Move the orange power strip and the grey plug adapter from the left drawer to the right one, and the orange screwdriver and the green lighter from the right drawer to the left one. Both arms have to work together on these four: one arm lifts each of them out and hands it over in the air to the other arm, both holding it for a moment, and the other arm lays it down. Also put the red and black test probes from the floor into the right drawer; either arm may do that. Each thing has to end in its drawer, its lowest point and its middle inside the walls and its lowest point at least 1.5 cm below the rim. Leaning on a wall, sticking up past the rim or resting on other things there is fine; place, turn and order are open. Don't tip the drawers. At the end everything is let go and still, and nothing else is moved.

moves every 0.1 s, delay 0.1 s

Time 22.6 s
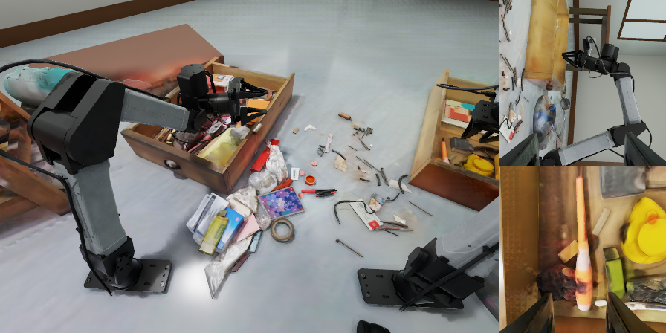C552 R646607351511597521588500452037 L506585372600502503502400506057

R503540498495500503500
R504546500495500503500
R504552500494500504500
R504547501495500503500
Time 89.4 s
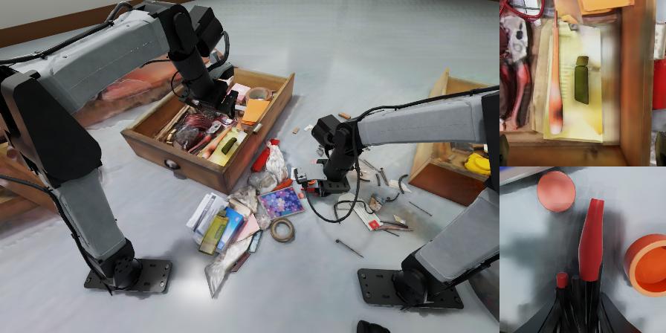C552 R548639331492600500496500600025 L471590368515595529589500455098

R502504496499500500476
R501504496
R501504496
R502504496
R502504496
R502504496
R501504496
R501504496
R502504496
R502494496
R502485496
R503465496
R504445497499501500490
R508425502501507501490
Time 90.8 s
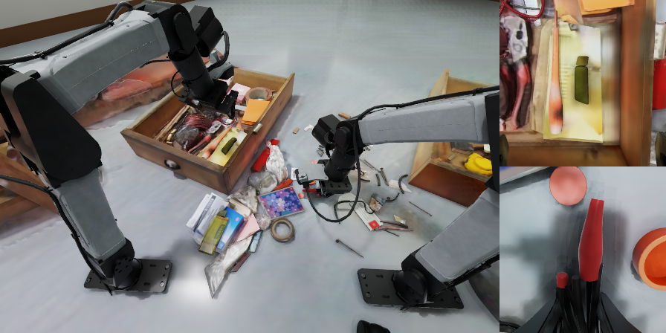C552 R549636329493600498497502600025 L471590368515595529589500455098

R514417501502513501490
R528424496499523500490
R538432492497530499490
R546447491496535499490
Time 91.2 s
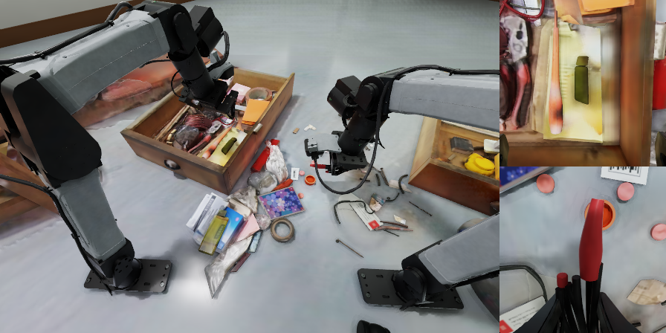C552 R553613334491599504512497599025 L471590368515595529589500455098

R548456492497537499490
R549467493498537500490
R549473497499537500490
R549479500501537500490
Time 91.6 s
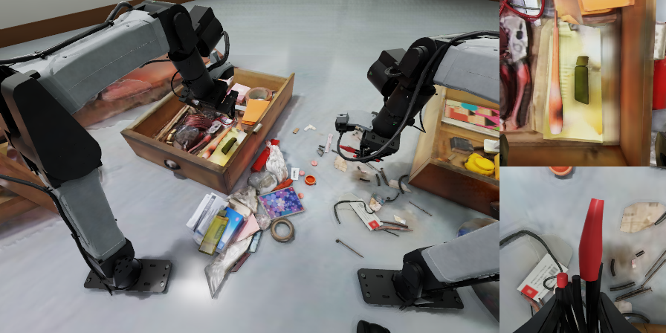C552 R569603335493600504549500587025 L471590368515595529589500455098

R549482503502537500490
R549485504503536499490
R549487506503536499490
R550489508503536499490
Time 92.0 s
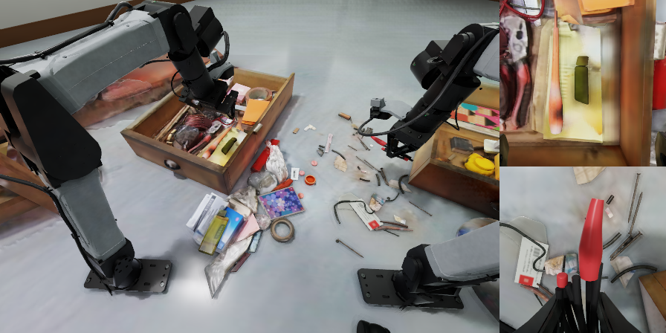C552 R585600335495600506579500561025 L471590368515595529589500455098

R552492509503536499490
R554494510503537499490
R556493512503537499490
R558492515504537498490
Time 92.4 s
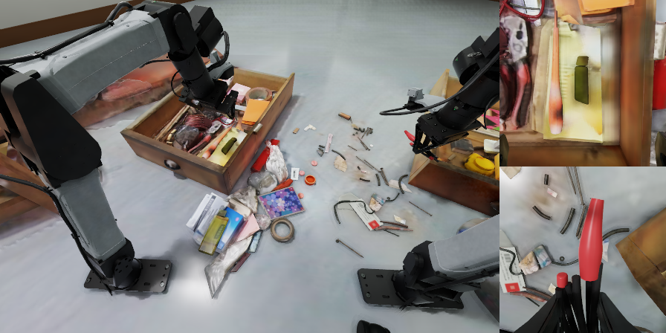C552 R603600337498600507597500526025 L471590368515595529589500455098

R561492516505537498490
R563493515505537498490
R566493515505537498490
R569499516505537497490
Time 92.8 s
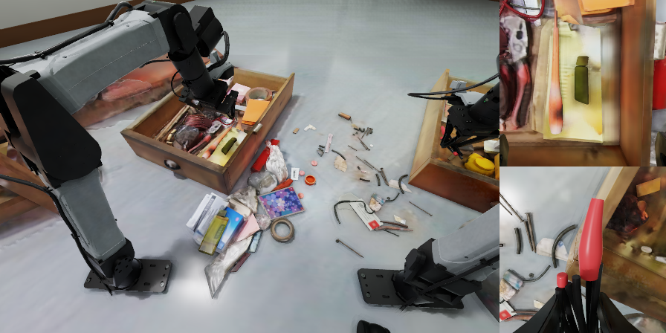C552 R622600340501600509599500486025 L471590368515595529589500455098

R570505517505537497490
R561523516504531497490
R553537518504526497490
R535547517504516497490
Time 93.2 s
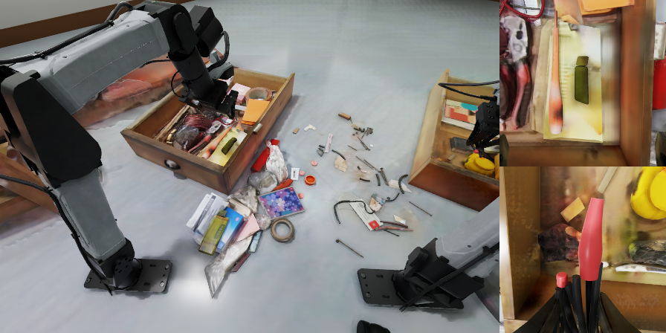C552 R642605344504599509588501452025 L471590368515595529589500455098

R523552517504509496490
R513547514504504496490
R513538515505502495490
R513527515505501495490
